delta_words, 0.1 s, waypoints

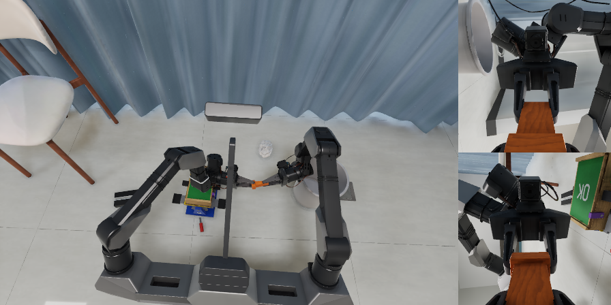R 167 926 375, -95 16 -27, 15 99 4, 30. L 112 934 373, 96 -13 -26, -15 -99 -4, 38. Camera 1284, 2 87 49, 100 -2 0

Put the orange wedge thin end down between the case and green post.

R down 1 away 1 tipaway 0 open 13 L tipaway 0 close 38
